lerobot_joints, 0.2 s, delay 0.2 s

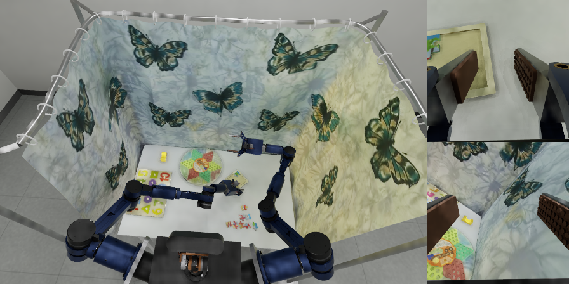R joints 159 -114 -57 24 108 -143, 586 -105 325, 11 99 -1, 75 -7 66, 75. L joints 15 102 -57 -42 33 -52, 458 -198 38, 38 -57 -73, -83 -56 0, 38. Camera -146 -44 1390, 57 2 -82, 6 -100 2
{"right_j1.pos": 159.0, "right_j2.pos": -114.1, "right_j3.pos": -57.3, "right_j4.pos": 24.0, "right_j5.pos": 108.0, "right_j6.pos": -142.8, "right_grip.pos": 99, "left_j1.pos": 14.8, "left_j2.pos": 102.3, "left_j3.pos": -56.8, "left_j4.pos": -42.3, "left_j5.pos": 33.1, "left_j6.pos": -52.0, "left_grip.pos": 50}

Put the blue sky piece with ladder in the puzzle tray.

{"right_j1.pos": 158.9, "right_j2.pos": -114.4, "right_j3.pos": -57.4, "right_j4.pos": 23.9, "right_j5.pos": 108.0, "right_j6.pos": -142.7, "right_grip.pos": 100, "left_j1.pos": 16.4, "left_j2.pos": 100.5, "left_j3.pos": -63.9, "left_j4.pos": -36.7, "left_j5.pos": 33.9, "left_j6.pos": -54.4, "left_grip.pos": 51}
